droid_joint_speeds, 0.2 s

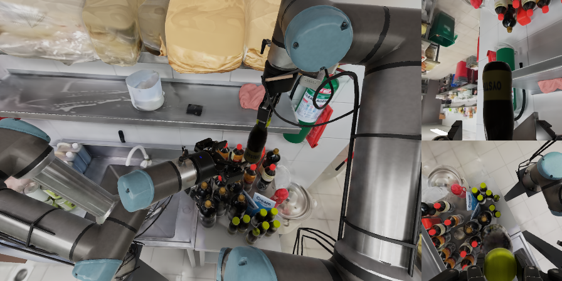R joints 87 -101 61 -50 -90 -67, 322 -191 1295, 0 0 -100, -90 44 0, 40. L joints -12 -123 128 -156 -40 -23, 254 -118 1214, 63 -71 -31, 74 67 0, 87. Camera -95 -60 1669, 65 3 -76, 9 -100 3

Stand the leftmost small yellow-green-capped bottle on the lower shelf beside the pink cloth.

[0.00, 0.00, 0.01, 0.00, 0.00, 0.00, 1.00, 0.01, 0.00, 0.00, 0.00, -0.01, 0.00, 0.00]
